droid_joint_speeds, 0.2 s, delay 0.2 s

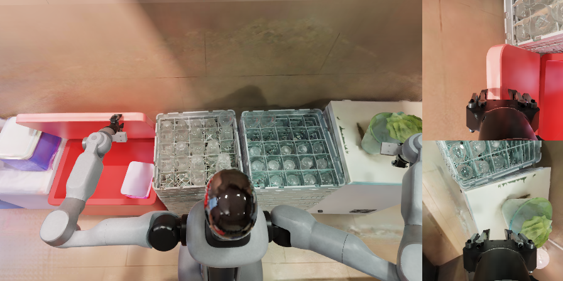R joints -19 -45 -12 96 17 2 -67, 256 -715 1044, 29 -41 -86, 88 -24 41, 37. L joints 109 1 -77 -97 -1 6 30, 594 505 888, 81 -2 -59, -59 2 -81, 50. Camera -115 50 1942, 47 -1 -88, -4 -100 -1

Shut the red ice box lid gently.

[-0.01, -0.01, 0.00, 0.00, 0.01, 0.00, 0.01, 0.62, 0.29, -1.03, 0.02, -0.42, 0.68, -0.38, -0.65, 0.22]
